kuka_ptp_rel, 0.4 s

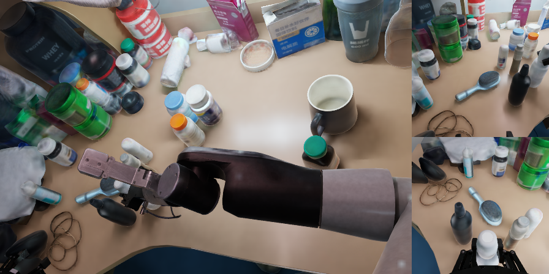R joints 37 25 -66 -110 49 39 -11, 366 160 137, 39 78 -48, 89 -45 0, 30. L joints 53 26 -56 -119 -25 24 -59, 263 414 143, 74 -35 -57, -43 -90 0, 69. Camera 74 -235 706, 51 29 -81, -13 -91 -40

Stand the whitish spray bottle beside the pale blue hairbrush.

R: PTP_REL {A1 1.03, A2 -3.65, A3 -1.34, A4 5.17, A5 -1.22, A6 -1.49, A7 0.72}
R: GRIP(0.0)
L: GRIP(69.4)
